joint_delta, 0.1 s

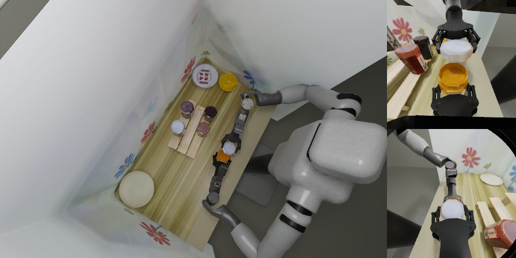R joints 14 32 -42 -100 13 10 60, 273 68 181, -15 91 -37, 99 17 1, 71. L joints 16 47 19 -95 -21 -14 -54, 275 109 85, 19 -92 -35, -98 -20 0, 70. Camera 386 260 1259, 10 -17 -98, -87 -50 0

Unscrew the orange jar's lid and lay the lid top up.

R344617583416535453408459 L500500500500500500500460
